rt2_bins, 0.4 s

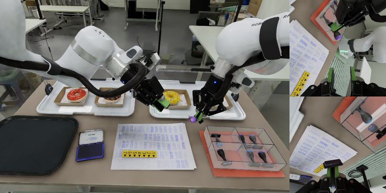R 362 -204 136, -22 32 -92, -78 -63 -3, 9. L 344 -65 203, -41 -75 -52, -41 -36 84, 37. Camera -65 3 573, 78 -1 -63, 1 -100 3

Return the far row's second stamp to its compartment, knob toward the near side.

0 127 95 117 101 118 180 255 128 127 127 126 131 121 145
